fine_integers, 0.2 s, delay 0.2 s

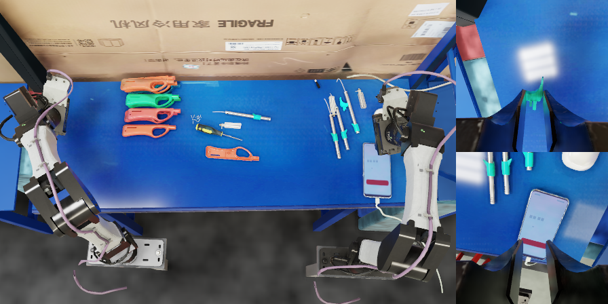R 295 -350 136, 39 11 -92, 26 -97 -1, 27. L 348 518 65, 60 1 -80, -18 -97 -15, 20. Camera -79 32 1326, 27 1 -96, 5 -100 0
29531,-35013,13623,-29896,-3960,-6263,2721,34770,51793,6489,-28848,3334,-9650,2038

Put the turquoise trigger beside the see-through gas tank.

29518,-34999,13635,-29899,-3977,-6258,2766,33993,43457,7712,-29129,6790,-10169,0
